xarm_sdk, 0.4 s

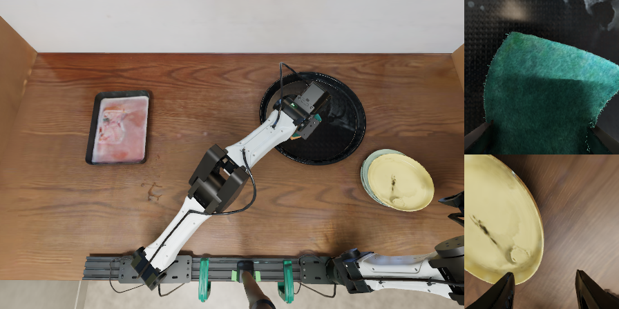R 157 -524 126, 20 12 -97, -85 -48 -23, 43. L 443 -187 50, 37 -34 -86, -68 -73 0, 54. Camera 63 35 789, 34 1 -94, 1 -100 0
right.set_servo_cartesian([157.1, -523.6, 125.6, -166.7, 0.4, -60.3])
right.set_gripper_position(394)
left.set_servo_cartesian([443.4, -186.6, 49.6, -179.8, -30.4, -43.1])
left.set_gripper_position(496)

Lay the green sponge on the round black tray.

right.set_servo_cartesian([156.8, -523.5, 125.8, -166.7, 0.4, -60.3])
right.set_gripper_position(406)
left.set_servo_cartesian([445.0, -189.4, 20.3, -179.8, -28.7, -44.7])
left.set_gripper_position(373)
